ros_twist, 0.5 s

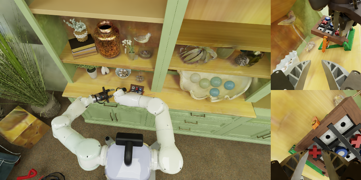R 574 40 76, 56 -21 -80, 41 -77 48, 22. L 576 197 111, 58 -78 -24, -72 -35 -60, 19. Camera -100 -33 1222, 54 3 -84, 7 -100 1

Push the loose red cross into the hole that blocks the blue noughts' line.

right_twist: {linear: {x: 0.000, y: 0.000, z: 0.002}, angular: {x: 0.00, y: 0.00, z: -0.01}}
right_gripper: {position: 0.037}
left_twist: {linear: {x: 0.000, y: 0.000, z: 0.000}, angular: {x: 0.00, y: 0.00, z: 0.00}}
left_gripper: {position: 0.020}
